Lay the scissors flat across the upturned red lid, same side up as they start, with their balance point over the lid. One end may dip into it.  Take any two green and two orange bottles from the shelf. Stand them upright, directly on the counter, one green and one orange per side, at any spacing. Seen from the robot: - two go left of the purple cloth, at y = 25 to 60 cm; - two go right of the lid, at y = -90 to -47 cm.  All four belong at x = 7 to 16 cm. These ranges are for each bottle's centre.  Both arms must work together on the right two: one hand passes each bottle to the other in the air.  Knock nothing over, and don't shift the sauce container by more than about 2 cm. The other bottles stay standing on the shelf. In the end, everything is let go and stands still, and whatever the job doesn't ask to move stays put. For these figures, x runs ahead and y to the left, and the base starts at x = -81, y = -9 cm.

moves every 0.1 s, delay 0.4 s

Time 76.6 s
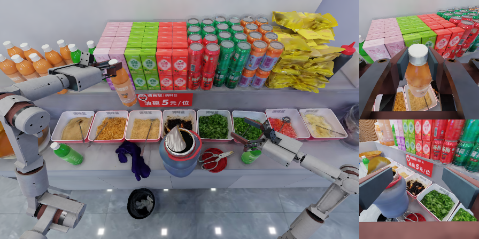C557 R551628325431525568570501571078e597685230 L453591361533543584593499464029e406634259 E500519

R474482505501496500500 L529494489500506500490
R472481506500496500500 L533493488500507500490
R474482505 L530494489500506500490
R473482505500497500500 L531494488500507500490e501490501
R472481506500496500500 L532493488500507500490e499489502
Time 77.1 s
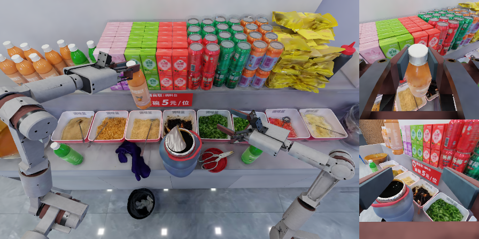C557 R537620328427525563566501575078e591677238 L469588354543543579588499453029e410631259 E500519

R475482505501497500500 L528494489500506500490
R477484504501497500500 L526495490501506501490
R480486504 L523495491500505500490
R485488503500498500500 L518496493500504500490
R487491502 L515496495e496492502
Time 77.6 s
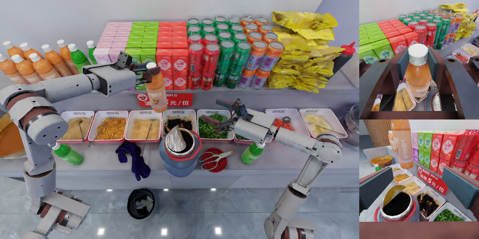C557 R523611331423525559561501579078e584668244 L486585348553543573581499442029e413627260 E500519

R490493502 L512497496500502500490e493492502
R494495501 L506498498
R495496501500499500500 L504499499500501500490
R494496501 L506499498
R495496501e490494502 L506499498500502500490
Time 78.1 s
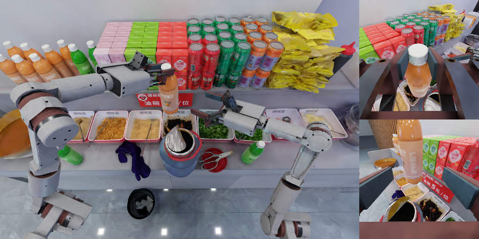C557 R516606333422525557559501581078e580663247 L496583344558543570577499437029e415624260 E500519

R496496501500499500500e490495501 L505498498e495495501
R495496500 L504498498e495494501
R496496500 L503499499
R496497501 L504499499500501500490
R497497501 L503499499
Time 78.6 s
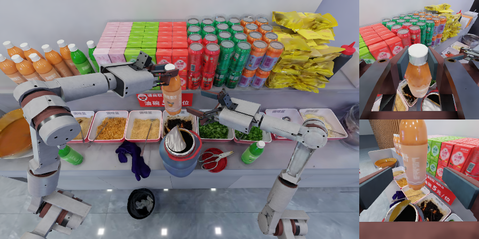C557 R512605333421526556558501581078e577661248 L498583344560543568576499434029e415623260 E500519

R499498500
hold
hold
hold
R490502506
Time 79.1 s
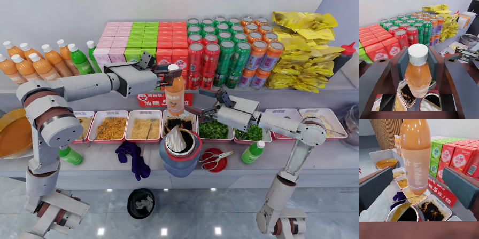C557 R511603334421525555558501582078e575660248 L500582343560543567575499434029e414622260 E500519

R481504511
R478505513
R480505512
R482505510
R486504508
R491502505
R493502505
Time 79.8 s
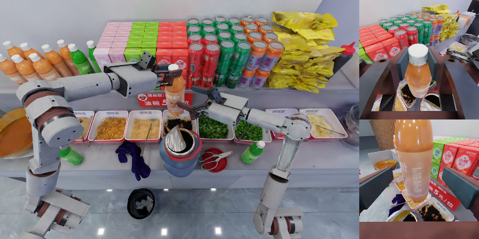C557 R504605339421525556558502581078e572659248 L500582343560543567575499434029e414622260 E500519

R493501505
R494501503
R495501502
R496501503
R496501503
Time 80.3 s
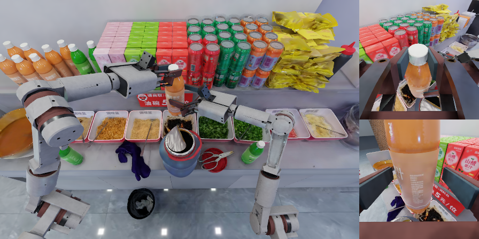C557 R498607343421525556558502582078e569658248 L500582343560543567575499434029e414622260 E500519

R496500503
R495501502
R497500501
R499499500500499500460
R500499500500499500460
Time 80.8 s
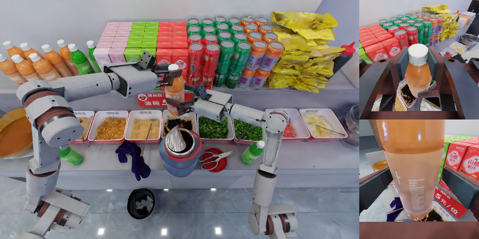C557 R496607344421525556558502582078e568657248 L500582343560543567575499434029e414622260 E500519

R501499500500500500460
R501499501500500500460
R500500500500500500460
R500500500500500500460
hold
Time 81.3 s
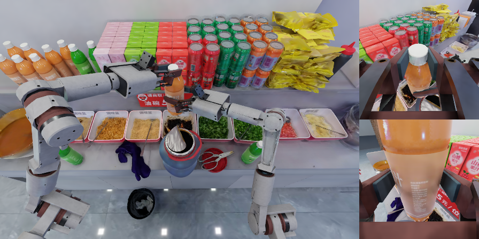C557 R494608344420525555557502582061e568657248 L500582343560543567575500434029e414622260 E500519

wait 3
L500499500500500500520
L500499500500500500520
L500499500500500500517
hold
R500498500
hold
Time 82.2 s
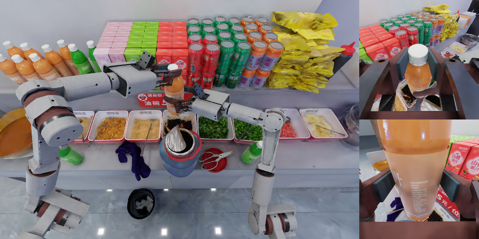C557 R494610345421527554557502582061e568657248 L500581343560542568575499434044e414621260 E500519

hold
L498491498
L496482495
R510501499500501499490 L484479497500499500500
R520505498500502500490 L474481499500497500500
R528507498500503500490 L473492502500497499500
R533509497500503500490 L475502504499497499500e480505504
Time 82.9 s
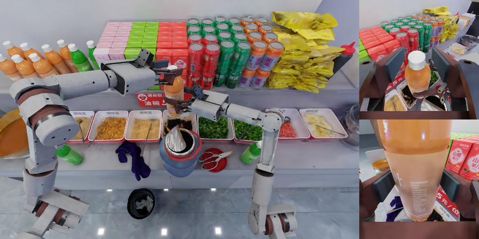C557 R494609345420527554557502582061e569658248 L499578342560542568575500434047e416620260 E500519

R530507498 L474504507500496500500e465503508
R530508498500503500490 L471505508500496500500
R533509498500504500490 L470506508500496500500
R531509498 L473506508500496500500
R531509497500503500490 L473506507500496500500e474504503
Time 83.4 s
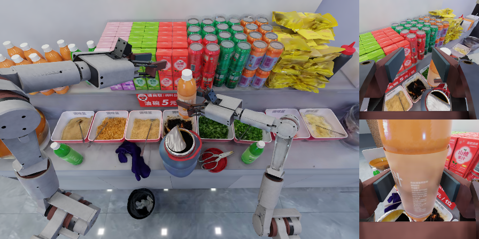C557 R508613343423527558560501580061e574663246 L485574344556542572579500439047e421621258 E500519

R534509497500504500490 L471505507500496500500e471503503
R531508498 L471506508500496501500
R531509498500503500490 L472505508500496500500
R533510497500504500490 L471506507500496500500
R531510497499503500490 L473506507500496500500
